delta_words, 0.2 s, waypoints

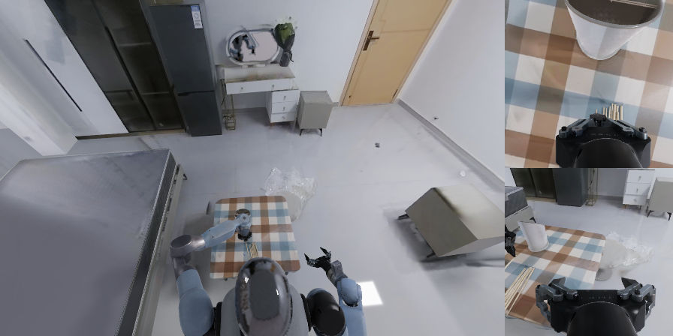R 320 1162 374, -27 58 77, 94 1 33, 103. L -80 1331 496, 0 100 -1, 98 0 21, 2. Camera 1412, -2 75 66, 100 3 0

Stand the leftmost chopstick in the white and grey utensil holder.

L left 1 up 10 tipaway 2 cw 1 close 2
